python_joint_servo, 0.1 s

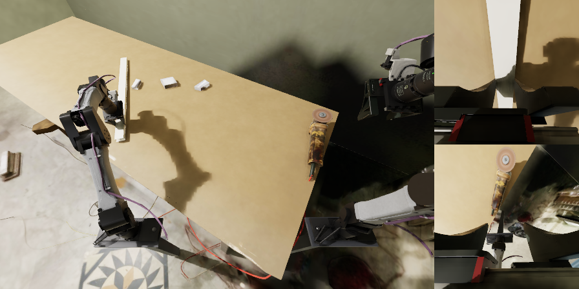R joints -12 85 109 -86 -5 -11, 276 -431 314, 47 -1 -88, 0 -100 1, 87. L joints 21 148 135 -58 2 6, 509 570 26, 32 8 -95, 25 -97 1, 41. Camera -123 59 738, 57 1 -82, 0 -100 -1
right.servo_j([-0.205, 1.490, 1.910, -1.507, -0.080, -0.184])
right.gripper.move(0.087)
left.servo_j([0.365, 2.591, 2.359, -1.007, 0.039, 0.098])
left.gripper.move(0.041)

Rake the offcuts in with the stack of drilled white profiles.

left.servo_j([0.451, 2.600, 2.390, -1.057, 0.136, 0.341])
left.gripper.move(0.037)
